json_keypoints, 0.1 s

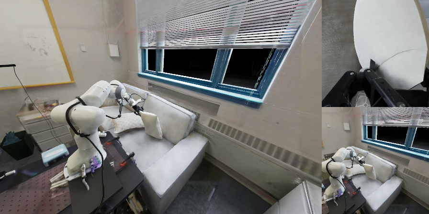R 620 329 324, 30 -70 -65, -95 -17 -26, 62. Camera -26 -617 996, 65 62 -44, 71 -70 4
{"arm": {"points": [583.2, 412.5, 401.8, 658.4, 336.1, 334.2, 580.8, 322.1, 312.9]}}

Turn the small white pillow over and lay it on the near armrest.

{"arm": {"points": [598.4, 364.8, 436.9, 651.4, 293.3, 353.6, 610.9, 288.6, 342.6]}}
